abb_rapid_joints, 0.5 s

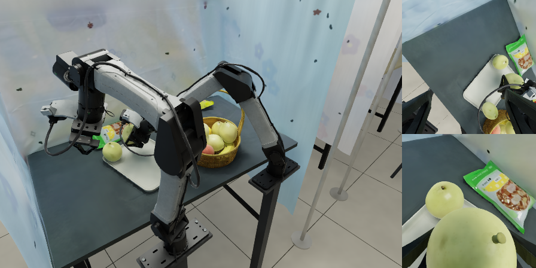R joints 38 120 80 3 6 -12, 457 111 99, 68 41 -61, 64 -73 23, 76. L joints 16 76 92 -81 0 -40, 271 307 293, 41 12 -91, 77 -58 27, 98. Camera -384 459 719, 62 -53 -58, -65 -76 -1
T_ROB_R: MoveAbsJ [38.2,120.3,79.7,3.1,5.6,-12.1], vmax, fine, tool0;
T_ROB_R: g_MoveTo 76.0;
T_ROB_L: MoveAbsJ [15.6,76.4,92.2,-80.6,-0.2,-40.3], vmax, fine, tool0;
T_ROB_L: g_MoveTo 97.9;

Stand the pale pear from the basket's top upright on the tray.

T_ROB_R: MoveAbsJ [38.3,122.5,78.3,5.8,5.6,-12.0], vmax, fine, tool0;
T_ROB_R: g_MoveTo 65.8;
T_ROB_L: g_MoveTo 98.0;
